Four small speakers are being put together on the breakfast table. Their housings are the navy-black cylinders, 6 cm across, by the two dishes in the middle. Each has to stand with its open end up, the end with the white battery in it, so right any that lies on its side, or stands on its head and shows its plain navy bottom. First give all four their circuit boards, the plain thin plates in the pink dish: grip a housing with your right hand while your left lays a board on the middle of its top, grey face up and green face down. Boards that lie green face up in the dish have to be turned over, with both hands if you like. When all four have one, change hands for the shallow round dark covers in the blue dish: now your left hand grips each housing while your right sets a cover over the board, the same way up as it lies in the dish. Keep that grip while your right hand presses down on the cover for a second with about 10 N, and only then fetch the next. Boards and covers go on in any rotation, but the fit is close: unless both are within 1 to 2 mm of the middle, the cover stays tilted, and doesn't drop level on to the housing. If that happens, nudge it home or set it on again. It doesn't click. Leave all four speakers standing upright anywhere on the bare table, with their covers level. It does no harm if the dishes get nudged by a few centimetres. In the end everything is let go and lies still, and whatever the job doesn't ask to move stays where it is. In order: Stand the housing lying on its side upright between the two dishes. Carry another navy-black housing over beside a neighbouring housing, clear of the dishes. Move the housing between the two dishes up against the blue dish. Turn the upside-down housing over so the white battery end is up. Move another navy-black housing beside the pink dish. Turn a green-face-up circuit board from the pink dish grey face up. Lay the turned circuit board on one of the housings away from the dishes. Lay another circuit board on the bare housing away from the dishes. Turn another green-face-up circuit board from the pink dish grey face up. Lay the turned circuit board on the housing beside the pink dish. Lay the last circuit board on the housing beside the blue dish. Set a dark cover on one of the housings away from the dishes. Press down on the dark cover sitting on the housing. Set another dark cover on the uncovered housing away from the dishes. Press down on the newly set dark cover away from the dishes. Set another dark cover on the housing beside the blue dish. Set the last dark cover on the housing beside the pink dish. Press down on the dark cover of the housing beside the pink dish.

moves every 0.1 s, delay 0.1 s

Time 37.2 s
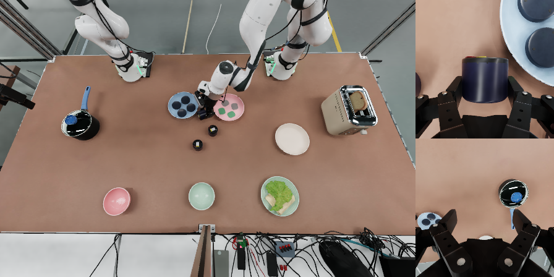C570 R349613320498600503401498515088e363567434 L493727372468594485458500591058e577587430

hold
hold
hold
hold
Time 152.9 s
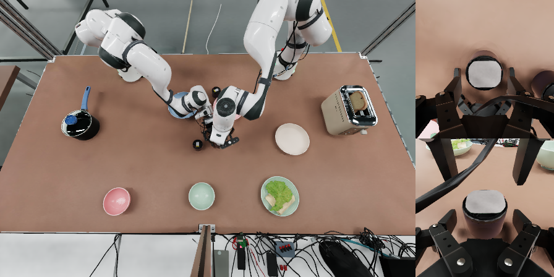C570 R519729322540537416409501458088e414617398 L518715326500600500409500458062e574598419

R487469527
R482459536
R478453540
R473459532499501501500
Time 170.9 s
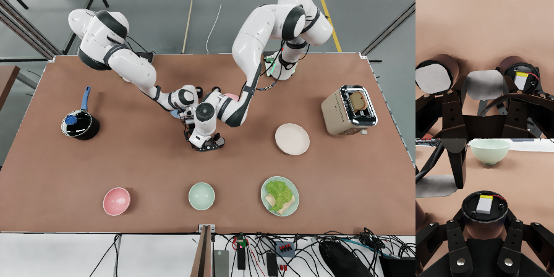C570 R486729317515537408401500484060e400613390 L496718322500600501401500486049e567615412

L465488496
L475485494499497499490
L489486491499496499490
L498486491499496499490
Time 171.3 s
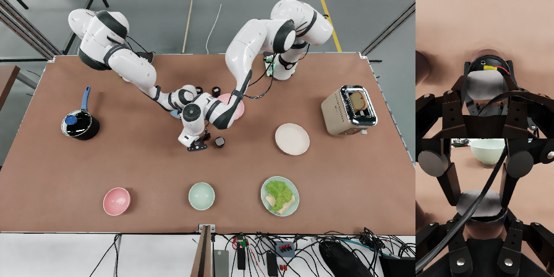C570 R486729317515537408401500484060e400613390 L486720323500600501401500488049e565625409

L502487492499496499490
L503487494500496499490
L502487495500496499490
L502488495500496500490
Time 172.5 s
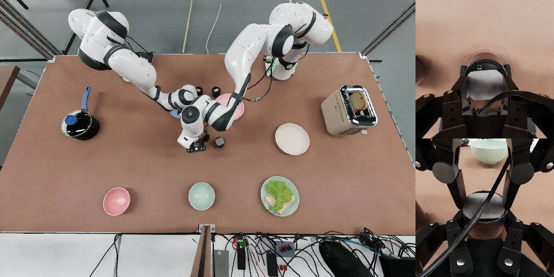C570 R486729317515537408401500484060e400613390 L486722322500600501401500486049e565628408

L502492495
L502492496
L502492497
L503492497
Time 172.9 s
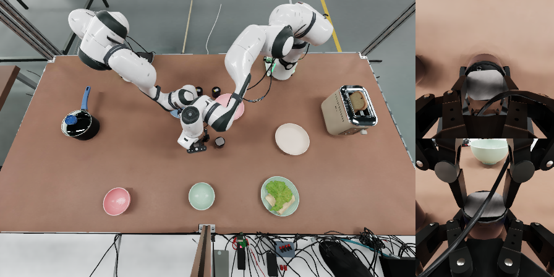C570 R486729317515537408401500484060e400613390 L486722321500600501401500485049e565629408

L503492497
L503492497
L503492497
L503492498
L503492498
L503492498
L503492498
L503492498
L503492498
L503492498
L503493499
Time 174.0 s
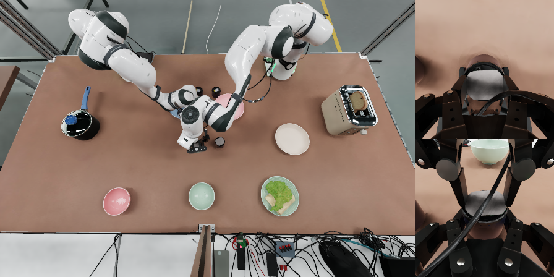C570 R486729317515537408401500484060e400613390 L485721321499600500401499484049e565629408

L504495499
L504496500
L504496500
L504496500
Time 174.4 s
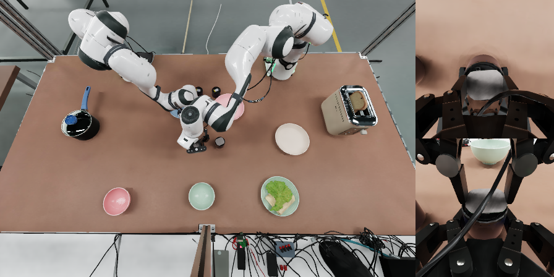C570 R486729317515537408401500484060e400613390 L485721321499600500401499484049e565629407

L504496500
L504496500
L504496500
L504496500
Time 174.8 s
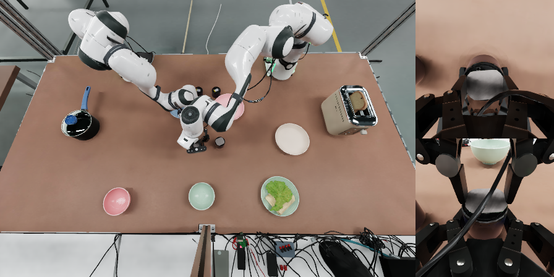C570 R486729317515537408401500484060e400613390 L485721321499600500401500484049e565629407

L503497500
L502497501
L502497501
L501497501
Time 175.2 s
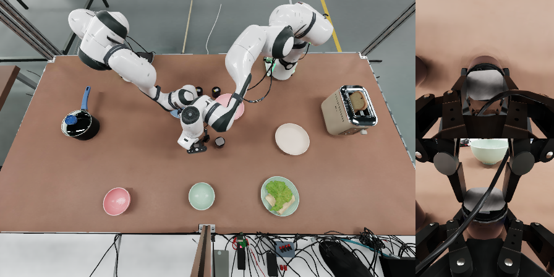C570 R486729317515537408401500484060e400613390 L486720320500600500401500484049e565629407

L501497501
L501497501
L502498501
L502498501
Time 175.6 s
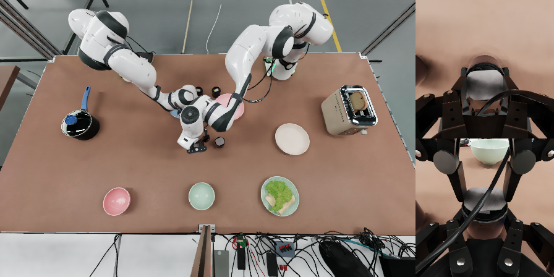C570 R486729317515537408401500484060e400613390 L486720320500600500401500484049e565629407

L502498501
L501500501e499497502
L500503500e499501501
L500504500e499503500
L499504500e499503500
L499504499
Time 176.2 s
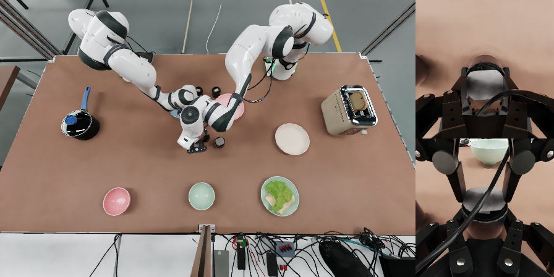C570 R486729317515537408401500484060e400613390 L486720321500600501401500484049e565629407

L499504499
L499504499
L499504499
L499504499
L499504499
L499504499
L499504499
L498503499
L498501500
hold
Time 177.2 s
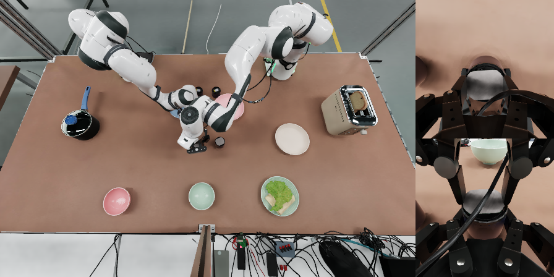C570 R486729317515537408401500484060e400613390 L486721321501600500401501484049e565630407

hold
hold
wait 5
L499500500500500501518
L499500500500500501518
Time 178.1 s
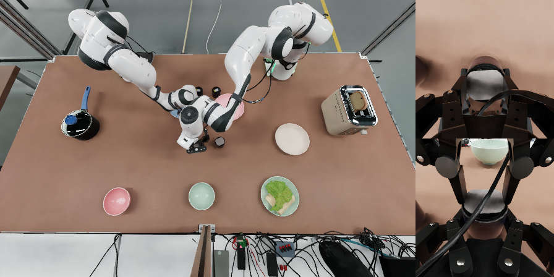C570 R486729317515537408401500484060e400613390 L486721320501600500401501484049e565630407

L499500500500500501518
L499500500500500501509
hold
hold
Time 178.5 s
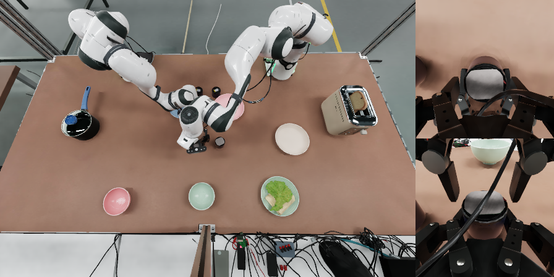C570 R486729317515537408401500484060e400613390 L486721320501600500401501484067e565630407

hold
hold
hold
hold
L502501501
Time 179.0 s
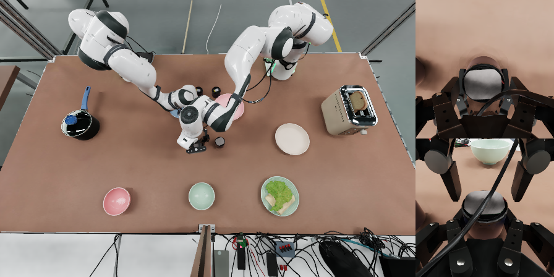C570 R486729317515537408401500484060e400613390 L485721320500600499401500484067e565630407

L502501501
hold
L501491501
L501483501
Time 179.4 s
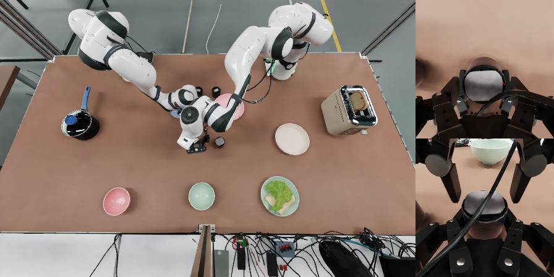C570 R486729317515537408401500484060e400613390 L486722320500600499401500484067e565630407

R500500500 L501478502
R500499500 L502476502
R500498500 L503481503501500499495
R500498500 L505488504502500498495
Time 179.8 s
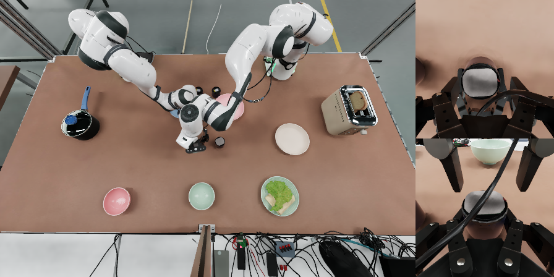C570 R486729317515537408401500484060e400613390 L484717319498600498401498484067e565628408

R500498500501500500529 L507493505502500498495
R500498500501500500529 L507496505502500498500
R500498500500500500529 L507496504
R501497501500500500517 L506496504
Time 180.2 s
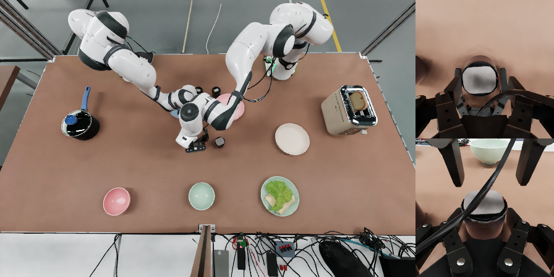C570 R485730317515537408401500484084e400613390 L484716319498600499401498484062e565628408

R501495501 L506496504
R502494501 L506495504
R502493500 L506495504
R502493500 L506495504
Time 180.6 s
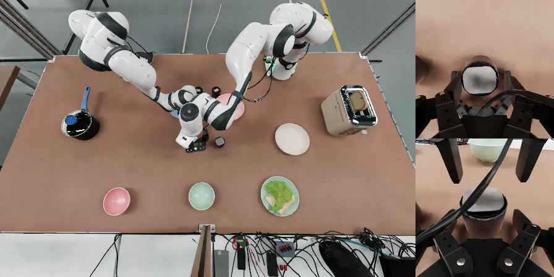C570 R486730317515537408401500484088e400613390 L484716320498600499401498484062e566627408

R501493500 L506495504
R501493501 L506495504
R501493501 L506496504
R501493501 L505496502
R501493501 L504498501
R501493501 L503499501
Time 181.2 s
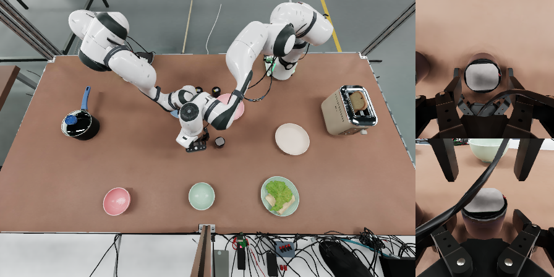C570 R486730317515537408401500484088e400613390 L485715320499600500401499484062e566627408

R500491504 L503500500
R499489507 L502500500
R495479519
R491470531
